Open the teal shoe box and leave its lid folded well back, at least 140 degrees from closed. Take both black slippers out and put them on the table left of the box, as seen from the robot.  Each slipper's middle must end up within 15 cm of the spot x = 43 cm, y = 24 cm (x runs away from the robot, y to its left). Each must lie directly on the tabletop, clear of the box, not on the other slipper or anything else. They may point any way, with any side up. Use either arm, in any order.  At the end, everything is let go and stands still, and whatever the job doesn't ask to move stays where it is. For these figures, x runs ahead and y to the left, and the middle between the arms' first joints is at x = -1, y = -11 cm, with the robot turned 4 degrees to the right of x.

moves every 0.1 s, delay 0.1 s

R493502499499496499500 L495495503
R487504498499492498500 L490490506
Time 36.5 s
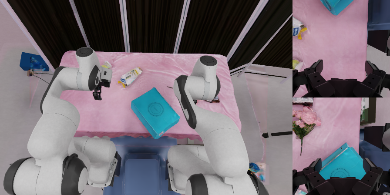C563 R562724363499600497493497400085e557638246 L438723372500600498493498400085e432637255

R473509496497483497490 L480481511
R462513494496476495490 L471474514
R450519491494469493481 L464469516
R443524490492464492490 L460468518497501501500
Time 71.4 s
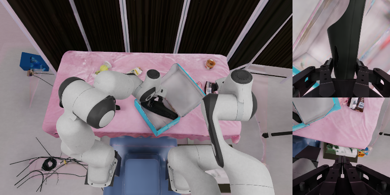C563 R597709341517598504596483522001e568659220 L510771380500600499466499406042e449635313

L493393491
L473406500501499498490
L454424507500498498490
L431457515499497497490
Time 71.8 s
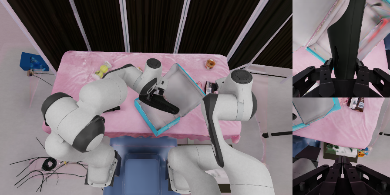C563 R597709341517598504596483522001e568659220 L506745380498600501470501405042e443631295

L416484519497496497490
L408503520497495497490
L407511518497495497490
L409510519498495497490
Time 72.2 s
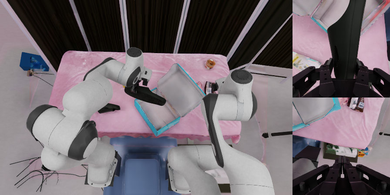C563 R597709341517598504596483522001e568659220 L482739389498600501476500403042e438630287

L411507521500496498490
L411505523500496499490
L411505524501496499490
L412508526500496499490
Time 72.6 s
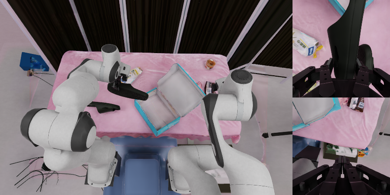C563 R597709341517598504596483522001e568659220 L453742396499600499484499401042e435630289

L412510529500496499490
L417517530499497500490
L421523533499498500490
L436537530499499500490
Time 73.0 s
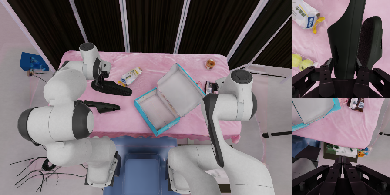C563 R597709341517598504596483522001e568659220 L426746402500600500491500400042e433630296

L449549526
L466560520
L479565515
L489558512499503498490
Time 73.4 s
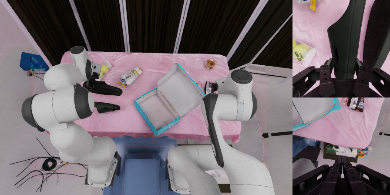C563 R597709341517598504596483522001e568659220 L410760408498600500494500400042e430633310

L495547510500502498490
L498529509500502497490
L499514509501501497490
L500502509501501496490
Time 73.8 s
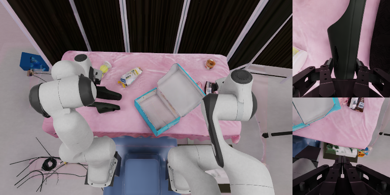C563 R597709341517598504596483522001e568659220 L408776408497600499493498400042e429637323

L501501508501501496490
L501501507501501497490
L501501507501501497490
L501501507501501497540
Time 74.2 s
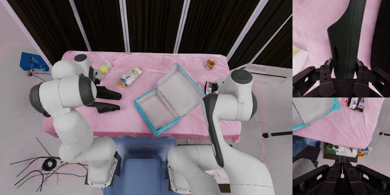C563 R597709341517598504596483522001e568659220 L408776409497600499493499400042e429637323

L501501507501501497540
L501501506501501497540
L501501504500501498536
L501501502500501499524
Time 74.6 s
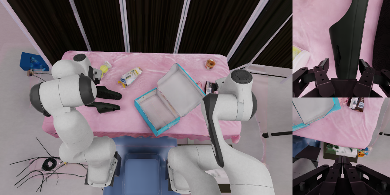C563 R597709341517598504596483522001e568659220 L408776410499600500493500400067e429638324

L501500500500500499512
L501499499
L501498498
L500498498
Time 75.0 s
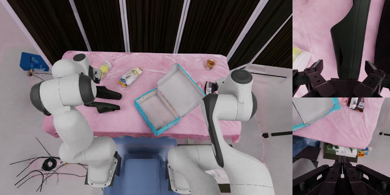C563 R597709341517598504596483522001e568659220 L408777411500600500492500400085e428638325

L500498498
L500498498
L501498498
L501498498
L501494498
L501489498
L501479498
L501470498
L500454498
L500442498
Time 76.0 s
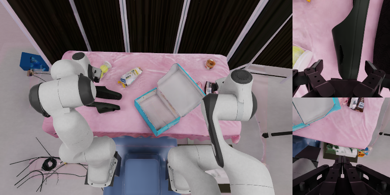C563 R597709341517598504596483522001e568659220 L408773411501600500492500400085e429637322

L499434497
L498432496
L496443494
L495455494499500503500
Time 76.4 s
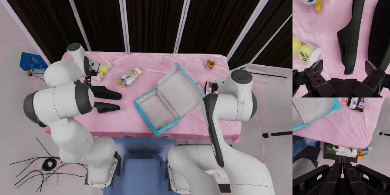C563 R597709341517598504596483522001e568659220 L410755412503600501492501400085e430633312

L494475494498500504500
L493489494498500504500
L493498495498499504500
L493502495498499504500
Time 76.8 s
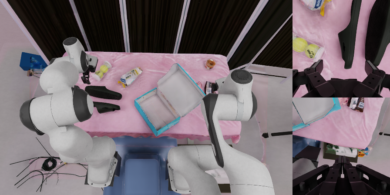C563 R597709341517598504596483522001e568659220 L410746412504600501491502400085e430631306

L493502496498499504500
L493502496498499504500
L494501496498498503500
L496501497
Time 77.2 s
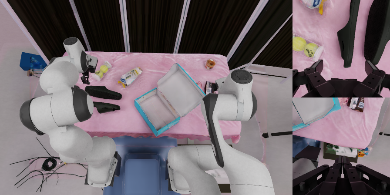C563 R597709341517598504596483522001e568659220 L409746411502600500491500400085e430631306

L498501499
hold
hold
hold
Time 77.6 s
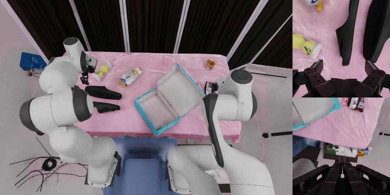C563 R597709341517598504596483522001e568659220 L408746410500600499492499400085e430631306

hold
hold
hold
hold
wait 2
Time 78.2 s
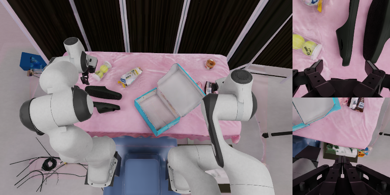C563 R597709341517598504596483522001e568659220 L408746410500600499492499400085e430631306

hold
hold
hold
hold
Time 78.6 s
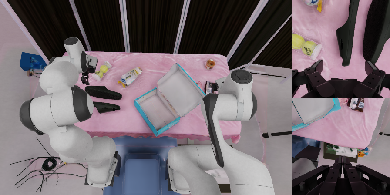C563 R597709341517598504596483522001e568659220 L408746410500600499492499400085e430631306

hold
hold
hold
hold
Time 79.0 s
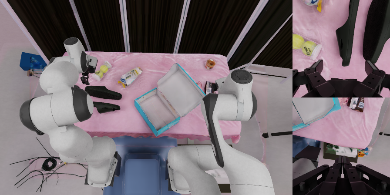C563 R597709341517598504596483522001e568659220 L408746410500600499492499400085e430631306

hold
hold
hold
hold
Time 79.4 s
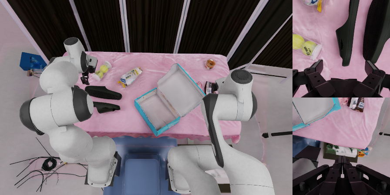C563 R597709341517598504596483522001e568659220 L408746410500600499492499400085e430631306

done
